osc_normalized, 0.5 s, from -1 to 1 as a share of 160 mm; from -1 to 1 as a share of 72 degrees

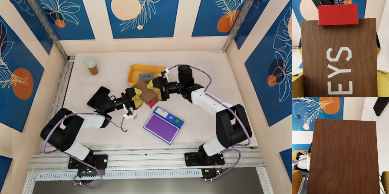R 285 -36 238, -5 99 -15, 5 -15 -99, 92. L 262 16 228, 25 -96 13, 2 -13 -99, 76. Camera -172 -12 961, 51 0 -86, -2 -100 -2

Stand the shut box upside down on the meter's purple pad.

[0.001, 0.001, 0.002, 0.002, 0.003, 0.003, -0.40, 0.000, 0.000, 0.000, 0.000, 0.000, 0.000, -0.39]
